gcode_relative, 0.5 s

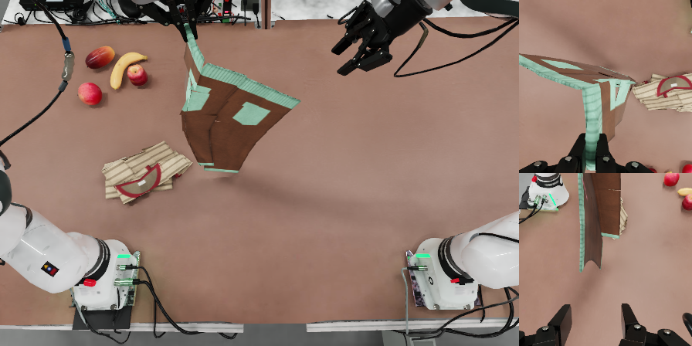R 352 -141 517, -8 57 -82, 99 13 -1, 50. L 331 151 621, 0 0 -100, -34 94 0, 12. Camera -94 19 1036, 36 2 -93, 0 -100 -2

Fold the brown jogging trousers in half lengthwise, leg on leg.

T1 G91 G1 X-33.4 Y63.0 Z-33.4 A2.7 B0.0 C-3.4 S49.6
T2 G91 G1 X0.0 Y0.0 Z0.0 A0.0 B0.0 C0.0 S0.3
